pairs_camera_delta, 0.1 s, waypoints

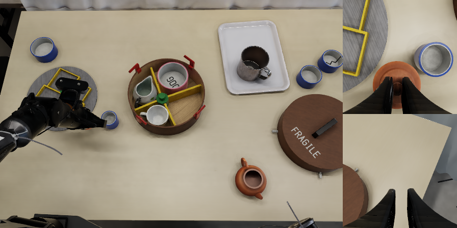R 469 159 582, 67 -3 74, 43 83 -36, 14. L -237 12 830, 9 8 99, 97 22 -11, 12. Camera 849, -1 -37 -93

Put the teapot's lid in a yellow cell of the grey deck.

R: position x=+0 y=+0 z=+0 rotation rx=-0.2 ry=+0.0 rz=-0.1 grip=-1 | L: position x=-71 y=-42 z=+45 rotation rx=+1.8 ry=-4.8 rz=-12.1 grip=-5
